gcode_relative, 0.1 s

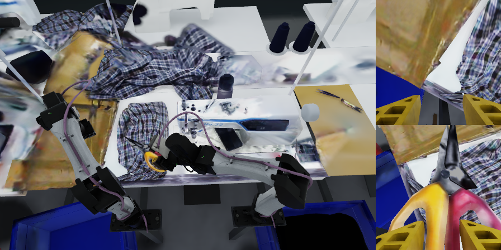R 194 144 204, 34 74 -58, 91 -41 1, 32. L 258 421 260, 28 17 -95, 51 -86 0, 40. Camera -174 21 976, 55 0 -84, -3 -100 -2

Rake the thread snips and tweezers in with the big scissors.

T1 G91 G1 X-1.1 Y-18.7 Z13.1 A0.5 B-0.2 C-2.0 S0.0
T2 G91 G1 X0.0 Y0.0 Z0.0 A0.0 B0.0 C0.0 S39.1
